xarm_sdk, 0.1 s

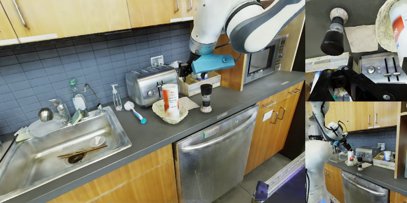R 462 180 221, 51 -20 -84, 34 94 -1, 80. Camera -36 613 435, 83 -37 -42, -46 -88 -14
arm.set_servo_cartesian([462.3, 179.8, 220.9, -179.1, 33.1, 160.4])
arm.set_gripper_position(783)

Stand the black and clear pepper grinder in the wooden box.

arm.set_servo_cartesian([452.6, 143.5, 219.2, -179.5, 31.5, 161.2])
arm.set_gripper_position(779)
